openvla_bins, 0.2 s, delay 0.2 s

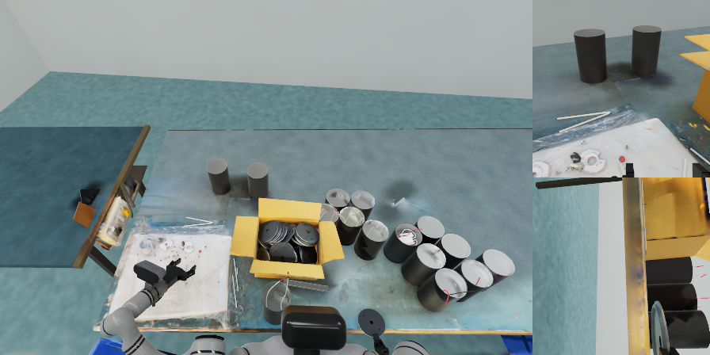R 399 581 1024, -11 -69 72, -2 -72 -70, 3. L -308 335 1073, 35 -22 91, 91 30 -28, 64. Camera 1181, -2 -65 -76

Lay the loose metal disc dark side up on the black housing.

111 103 114 133 103 103 0 128 128 128 128 128 128 255
